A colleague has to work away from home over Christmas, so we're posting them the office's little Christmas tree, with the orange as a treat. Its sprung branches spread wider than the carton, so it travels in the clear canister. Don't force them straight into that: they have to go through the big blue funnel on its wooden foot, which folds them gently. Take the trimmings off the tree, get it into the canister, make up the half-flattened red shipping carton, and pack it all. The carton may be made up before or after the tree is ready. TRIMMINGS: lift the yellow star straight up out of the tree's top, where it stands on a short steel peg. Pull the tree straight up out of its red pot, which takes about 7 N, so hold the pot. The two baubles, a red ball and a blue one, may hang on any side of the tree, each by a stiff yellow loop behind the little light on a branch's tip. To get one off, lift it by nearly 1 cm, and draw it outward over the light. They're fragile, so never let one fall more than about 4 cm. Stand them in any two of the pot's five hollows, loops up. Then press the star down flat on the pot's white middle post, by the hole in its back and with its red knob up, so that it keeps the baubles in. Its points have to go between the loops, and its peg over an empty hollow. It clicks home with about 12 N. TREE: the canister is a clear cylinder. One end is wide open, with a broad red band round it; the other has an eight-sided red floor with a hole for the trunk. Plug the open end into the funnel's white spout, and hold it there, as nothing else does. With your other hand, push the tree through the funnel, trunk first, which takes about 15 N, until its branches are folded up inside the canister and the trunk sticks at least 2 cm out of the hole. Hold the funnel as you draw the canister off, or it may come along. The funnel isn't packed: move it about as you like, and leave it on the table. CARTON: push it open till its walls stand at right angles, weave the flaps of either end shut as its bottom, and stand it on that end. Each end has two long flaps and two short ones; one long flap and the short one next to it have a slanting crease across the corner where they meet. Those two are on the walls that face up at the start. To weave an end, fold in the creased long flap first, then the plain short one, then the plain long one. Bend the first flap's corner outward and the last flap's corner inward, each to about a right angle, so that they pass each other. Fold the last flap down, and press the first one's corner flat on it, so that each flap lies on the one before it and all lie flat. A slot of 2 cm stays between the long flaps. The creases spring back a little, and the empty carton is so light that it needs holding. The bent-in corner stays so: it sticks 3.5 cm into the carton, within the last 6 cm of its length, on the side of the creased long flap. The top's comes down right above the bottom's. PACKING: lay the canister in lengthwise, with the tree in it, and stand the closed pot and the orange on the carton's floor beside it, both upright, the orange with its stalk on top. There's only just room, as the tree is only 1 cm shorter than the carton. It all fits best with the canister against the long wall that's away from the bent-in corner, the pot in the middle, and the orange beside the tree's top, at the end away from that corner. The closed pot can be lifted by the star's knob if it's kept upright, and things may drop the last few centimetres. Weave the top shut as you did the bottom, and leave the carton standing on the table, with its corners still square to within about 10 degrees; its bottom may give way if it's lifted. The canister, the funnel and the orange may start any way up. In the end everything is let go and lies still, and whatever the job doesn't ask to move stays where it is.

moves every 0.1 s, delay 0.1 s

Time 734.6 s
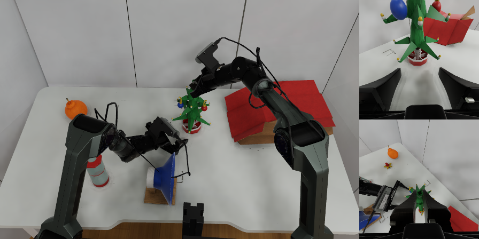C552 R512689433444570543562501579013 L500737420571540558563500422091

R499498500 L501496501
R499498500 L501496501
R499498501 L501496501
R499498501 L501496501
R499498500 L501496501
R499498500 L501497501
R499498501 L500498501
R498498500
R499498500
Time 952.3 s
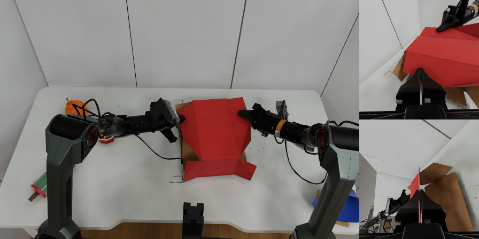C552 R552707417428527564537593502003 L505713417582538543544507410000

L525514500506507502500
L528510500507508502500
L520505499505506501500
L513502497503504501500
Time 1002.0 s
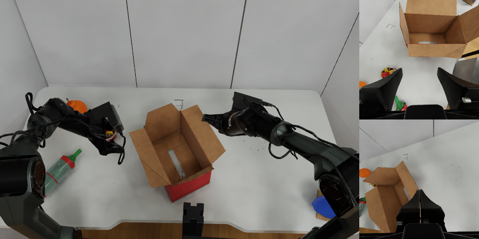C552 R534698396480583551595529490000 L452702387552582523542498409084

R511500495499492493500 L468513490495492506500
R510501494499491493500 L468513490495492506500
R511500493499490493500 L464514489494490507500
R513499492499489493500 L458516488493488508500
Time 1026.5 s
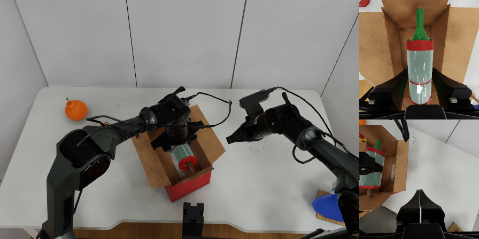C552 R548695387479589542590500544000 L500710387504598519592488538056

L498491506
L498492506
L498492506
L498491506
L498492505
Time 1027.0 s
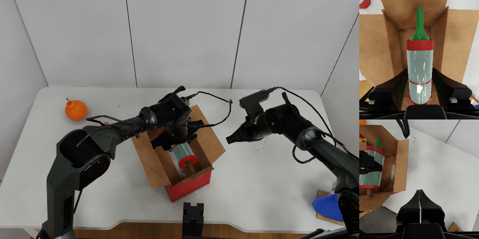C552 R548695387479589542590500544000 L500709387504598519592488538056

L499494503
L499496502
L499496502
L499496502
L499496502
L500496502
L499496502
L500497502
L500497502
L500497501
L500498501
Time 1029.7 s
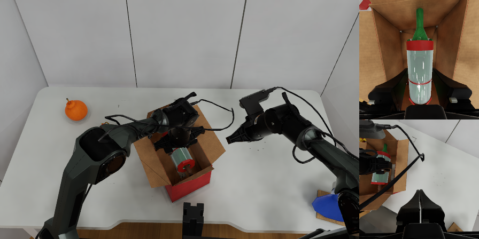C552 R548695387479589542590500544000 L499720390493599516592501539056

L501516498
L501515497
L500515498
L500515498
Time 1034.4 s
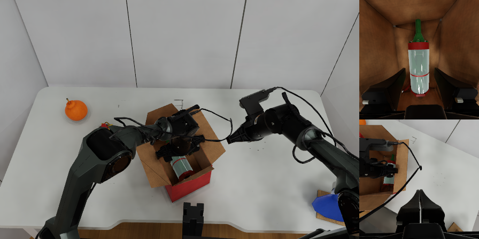C552 R548695387479589542590500544000 L500730389493598517592500539068

L498503498
L498503498
L498503497
L498503497
L498502498
L498502498
L496490497
L495478496
L495469496500500499500
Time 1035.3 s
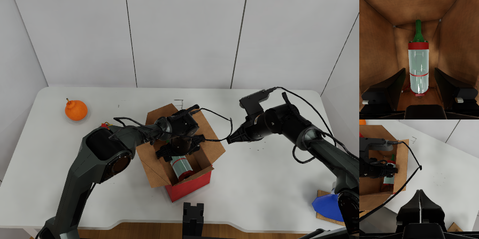C552 R548695387479589542590500544000 L500729389494598517592499539068

L496464496500500498500
L498462497502500493500
L499462497504500488500
L499466497505500484500
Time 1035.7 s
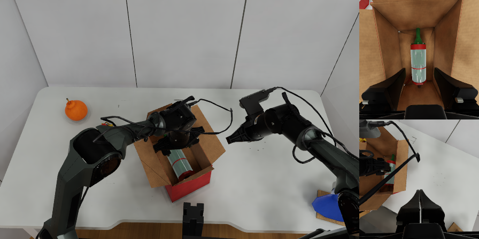C552 R548695387479589542590500544000 L499717389498598521592493539068

L499471498506500482500
L500474500506501481500
L501475500507501480500
L502484500505501486500
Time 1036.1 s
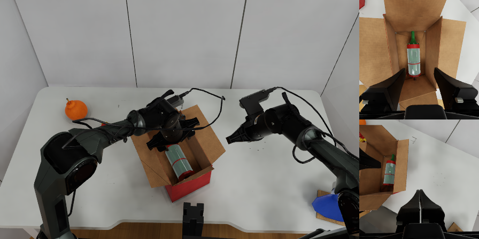C552 R548695387479589542590500544000 L499707388515595527589475538068

L502493500502500492500
hold
hold
hold
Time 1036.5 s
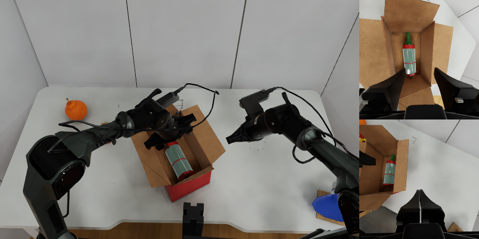C552 R548695387479589542590500544000 L499703389526591532586463536068

hold
hold
hold
hold
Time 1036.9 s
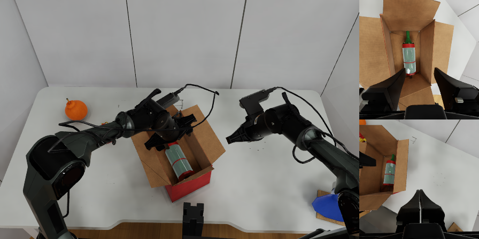C552 R548695387479589542590500544000 L500703388526591531586463536068

hold
hold
L487493503501500502477
L474485505501501503477
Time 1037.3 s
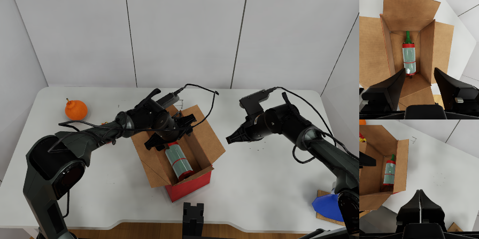C552 R548695387479589542590500544000 L499703388526591531586463536063

L470483505501501503488
R491502500500495500500 L465491508501501505500
R482503499499491499500 L462499511500501507500
R475504500499487499500 L460504513500501508500
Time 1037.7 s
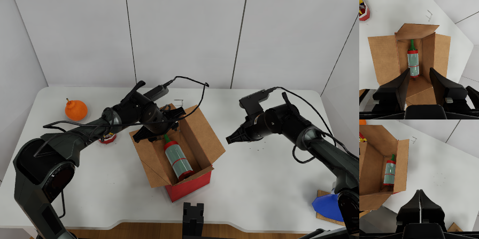C552 R547696387479589541589500546000 L490698392525591534586464535046

R477504499499488499500 L467504510500501507500
R478505498499487499500 L467504511500501506500
R478505498499486498500 L463504514500501507500
R476505498499485498500 L460504516501502508500
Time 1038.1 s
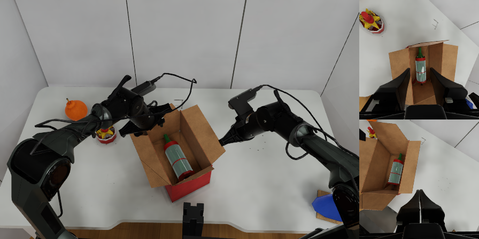C552 R540696387474589538583500556000 L479699397520592535588468534046

R481504498499488498500 L467504512500502507500
R481504497499487499500 L467504513500502507500
R480505497499486499500 L464505515500502507500
R477505497499484499500 L460505517500502508500
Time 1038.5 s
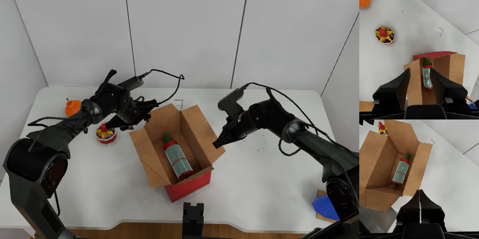C552 R534697387470589534574499567000 L468699402515592536590472533046

R481504497499487499500 L467505515499501507500
R482504497500487499500 L468505516499501506500
R481504497500486499500 L466504519500502507500
R479505497500485499500 L462504521500502507500
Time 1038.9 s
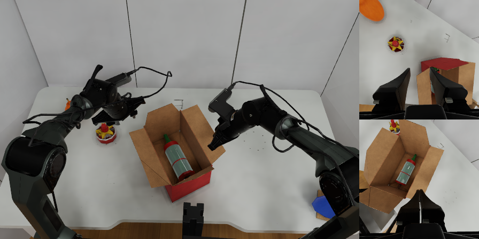C552 R528698387466589529564499577000 L456701407510593536592477532046

R482504497500487499500 L469503517500502506500
R482504496500487500500 L469504517500502506500
R481504496500486500500 L466504519500502506500
R478504496500485500500 L463504522500502507500
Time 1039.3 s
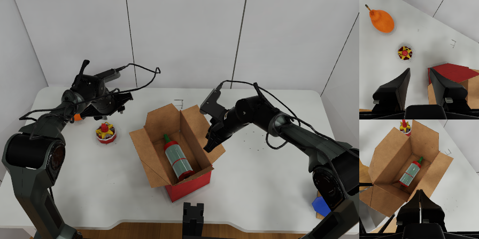C552 R522699387463589525553498585000 L446702413506593537594482530046

R482504496500487500500 L469504518500501506500
R482504496501487500500 L469504518500501505500
R481504496501486500500 L466504519500502506500
R478505496501485500500 L463504522500502506500
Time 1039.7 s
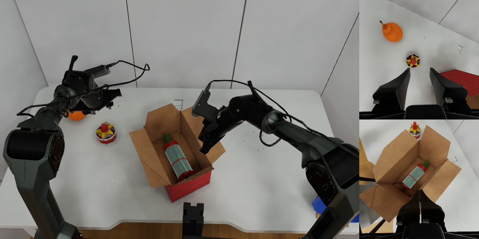C552 R517700387459589521540497591000 L435703420502592538595486529046

R482504496501487500500 L469504518499502505500
R481504496501487501500 L469505518499502505500
R479504496501486501500 L466506519500502505500
R477504496501485501500 L463506521500502505500
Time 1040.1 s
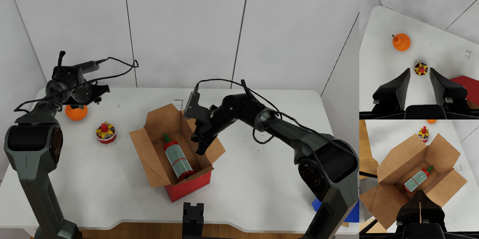C552 R511701387456588517527495596000 L424704426498592539596490527046

R481504495501487501500 L470505517500502504500
R480504495501487501500 L470505518500502504500
R477504495502486502500 L467506519500502504500
R473504495502485502500 L465507521500502505500
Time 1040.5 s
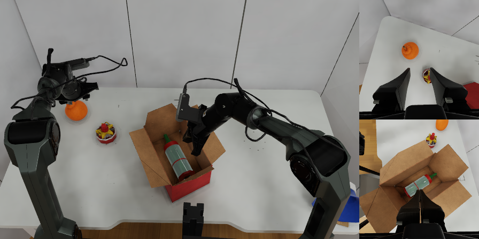C552 R504702386453587512514494599000 L413706433494591541597495525046

R478504495502487502500 L472506516500501504500
R473510495501486501500 L472506515500501503500
R467516494500484501500 L471506516500502503500
R474514494499487501500 L479505512500502503500
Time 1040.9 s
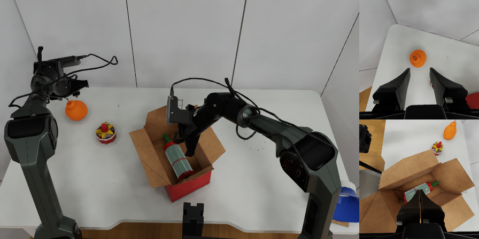C552 R496704386449586508500491600000 L402708439491590542597499524046

R482524492496490498500 L490504505
R487532492494492495500 L497503501
R490531492494494495500 L501501502
R493535493495494493500 L501500502
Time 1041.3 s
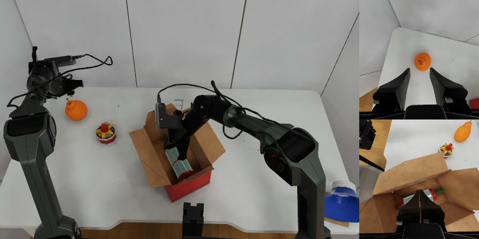C552 R490712385451587500490495599000 L398709440490590542597500522046

R495537494497494491500 L501500501
R496533496498494492500 L501501501
R498531496499495493500 L501501501
R499527497499497495500 L501501501
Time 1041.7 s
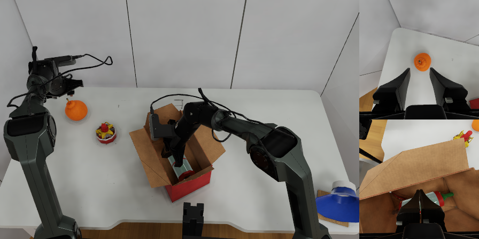C552 R488723384458590494485499599000 L398709440490590542597500522046

R499518497500498497500 L501501501
R499516498
R499515499501499498500
R499517498 L502501501
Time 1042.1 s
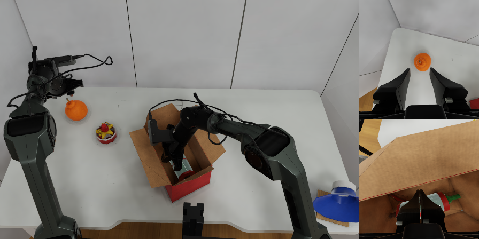C552 R488729384460592493484501599000 L398709440490590542597500522046

R500515496
R501513496
R501512497
R501513497501499498500
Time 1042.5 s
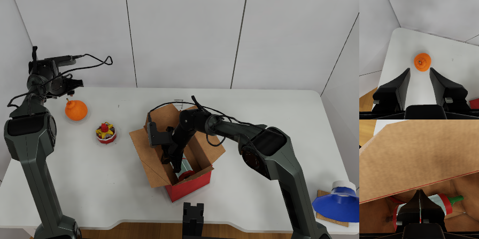C552 R488732384461592493484501599000 L398709441490590542597500522046

R501515496
R501515495
R502512495
R502509496
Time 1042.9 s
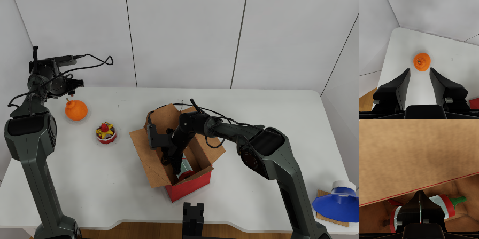C552 R488735384462592494485500599000 L398709441490590542598500522046

R502506496
R501505496
R502505496
R502505496
R501505496
R501505496
R501505496
R502505496
R502505496
R501505496
R501504496
R501504497
R501504497
R501504497
R501503497
R501503497
R501503497
R501503498
R501503498
R501502498
R501502498
R501502498
R501502498
R501502498
